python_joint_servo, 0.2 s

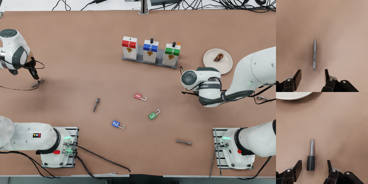R joints 20 9 21 -150 -50 143 147, 324 -312 29, 20 -36 -91, -88 -48 -1, 54. L joints 2 2 17 -147 21 143 -122, 394 701 99, -15 23 -96, 84 54 0, 52. Camera -43 32 1043, 32 2 -95, 0 -100 -2
right.servo_j([0.347, 0.162, 0.374, -2.613, -0.870, 2.492, 2.569])
right.gripper.move(0.054)
left.servo_j([0.032, 0.040, 0.297, -2.557, 0.363, 2.489, -2.130])
left.gripper.move(0.052)

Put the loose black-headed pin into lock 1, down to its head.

right.servo_j([0.336, 0.213, 0.368, -2.579, -0.897, 2.501, 2.576])
right.gripper.move(0.055)
